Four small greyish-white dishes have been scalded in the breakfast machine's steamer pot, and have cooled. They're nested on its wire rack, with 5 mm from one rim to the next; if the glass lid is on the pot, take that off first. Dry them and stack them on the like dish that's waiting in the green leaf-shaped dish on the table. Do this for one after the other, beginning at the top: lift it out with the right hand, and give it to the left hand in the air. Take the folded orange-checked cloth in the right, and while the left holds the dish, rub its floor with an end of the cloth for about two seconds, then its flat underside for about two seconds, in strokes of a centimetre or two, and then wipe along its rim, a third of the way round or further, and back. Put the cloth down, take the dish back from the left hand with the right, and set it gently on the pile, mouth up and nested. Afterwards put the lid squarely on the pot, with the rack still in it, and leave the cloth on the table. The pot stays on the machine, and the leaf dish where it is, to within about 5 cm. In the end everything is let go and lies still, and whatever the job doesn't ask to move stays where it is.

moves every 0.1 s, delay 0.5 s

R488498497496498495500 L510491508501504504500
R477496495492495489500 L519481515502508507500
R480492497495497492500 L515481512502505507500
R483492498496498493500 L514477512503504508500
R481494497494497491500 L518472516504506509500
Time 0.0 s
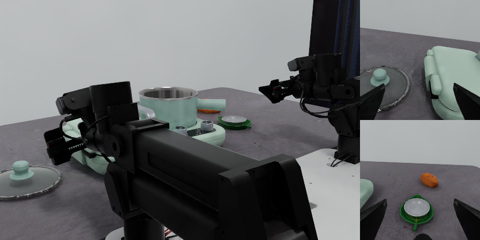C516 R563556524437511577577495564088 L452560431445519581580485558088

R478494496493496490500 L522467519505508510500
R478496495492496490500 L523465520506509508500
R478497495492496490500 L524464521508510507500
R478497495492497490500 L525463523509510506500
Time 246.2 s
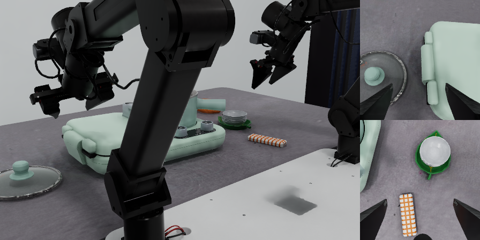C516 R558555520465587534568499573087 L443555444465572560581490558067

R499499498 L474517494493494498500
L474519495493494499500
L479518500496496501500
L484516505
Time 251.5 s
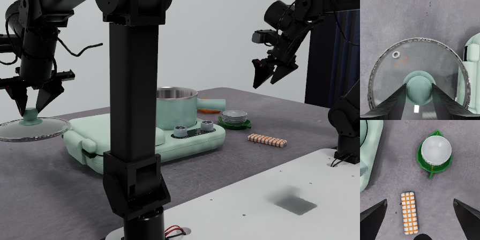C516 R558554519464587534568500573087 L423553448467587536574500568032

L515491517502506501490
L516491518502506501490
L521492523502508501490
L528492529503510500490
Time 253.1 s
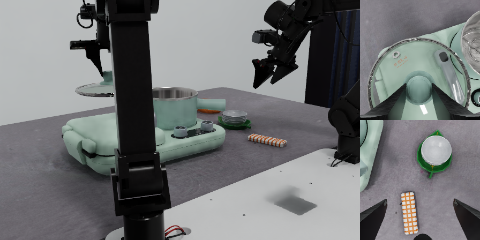C516 R558554519464587534568500573087 L460540481486588546596501527032

L520495519502507499490
L519495518502506499490
L521496522502506500490
L524498525503507501490
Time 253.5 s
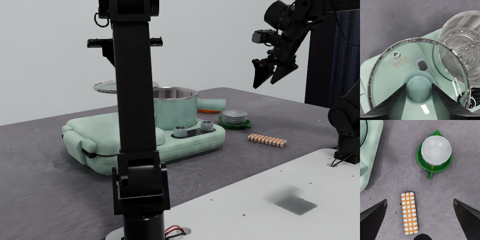C516 R558554519464587534568500573087 L468540489491588547598500518032

L525499522502507500490
L521497520502506500490
L516496517502504500490
L511496511502503500490
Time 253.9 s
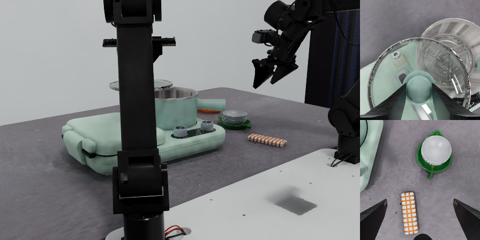C516 R558554519464587534568500573087 L477541497495588547600500510032

L509495509502503500490
L508495510502502500490
L508495510502502500490
L507496508502502500490
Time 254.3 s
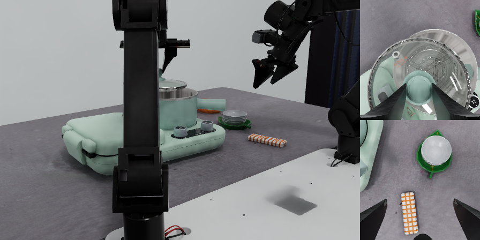C516 R558554519464587534568500573087 L486543505499588548600500501032

L506495507502502499490
L506495508502502499490
L507495508502502499490
L507496507502502499490
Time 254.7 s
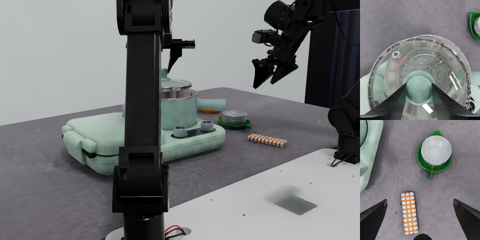C516 R558554519464587534568500573087 L489543508500588548600501499032

L505495505502502499490
L504494503
L503494502
L502494503
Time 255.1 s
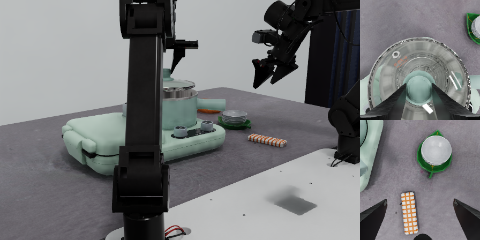C516 R558554519464587534568500573087 L491544510501588548600501497032

L502494503
L502494503
L502496502
L501497502
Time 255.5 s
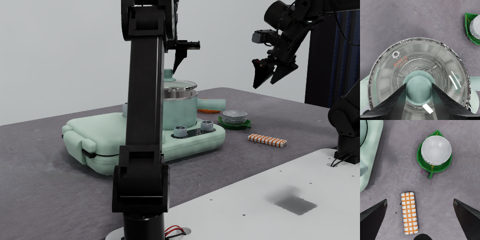C516 R558554519464587534568500573087 L492544511501588547600501496032

L501498501
hold
hold
hold
hold
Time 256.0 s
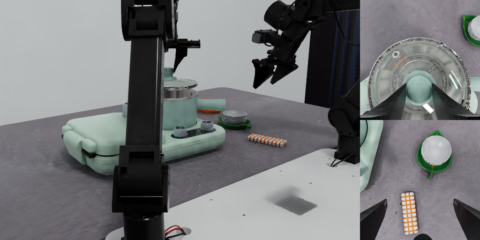C516 R558554519464587534568500573087 L492543511502587548600500495032

L500505500
L500509500
L500510500
L500506500
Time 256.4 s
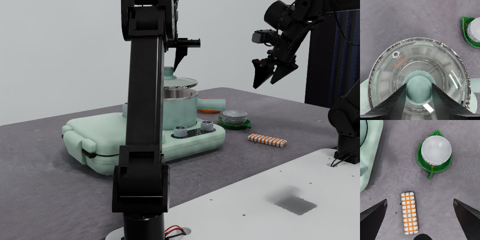C516 R558554519464587534568500573087 L493543512502587549600500495032

L500504501
L500505501
L500506500
L500506500
L500504500
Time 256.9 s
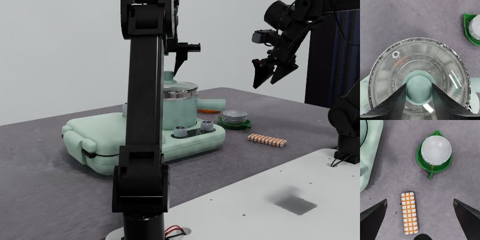C516 R558554519464587534568500573087 L493546511502587549600500495032

L500502500
hold
hold
hold
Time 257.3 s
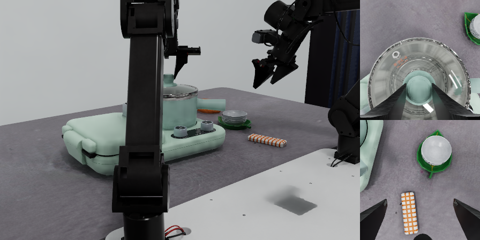C516 R558554519464587534568500573087 L493548511502587549600500495032

hold
hold
L500501500500500500535
L500502500500500500535
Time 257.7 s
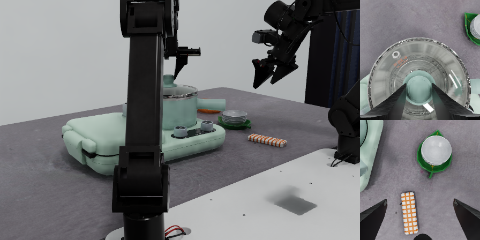C516 R558554519464587534568500573087 L493548511502587550600500495032

L500502499499500500524
L500504498498500500506
L499504498
L500503499
hold
L499487489
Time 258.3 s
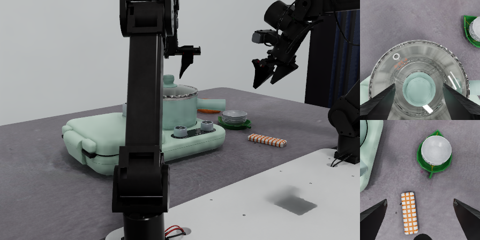C516 R558554519464587534568500573087 L493547512503586551600500495063

L498473479
L498468470502500500500
L499473467504500500500
L499482470503500500500
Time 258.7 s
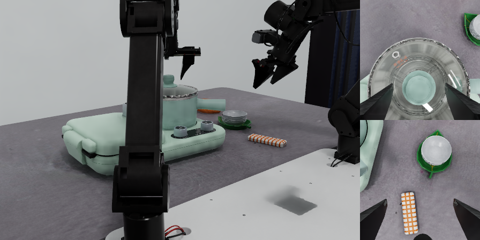C516 R558554519464587534568500573087 L493548511503587550600500495066

L499486475503500500500
L499488477
L500489480503500500500
L500493488
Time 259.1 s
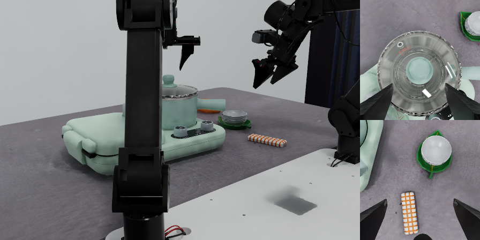C516 R558554519464587534568500573087 L492540503503586550600500495066

L500494491
L499495490
L499494489502499500500
L500495491
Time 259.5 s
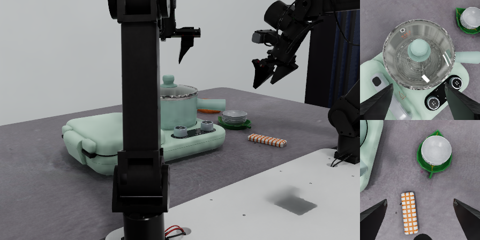C516 R558554519464587534568500573087 L492534493503585553600500495066

L500495493
L499496493
L499496492
L499496493501500500500
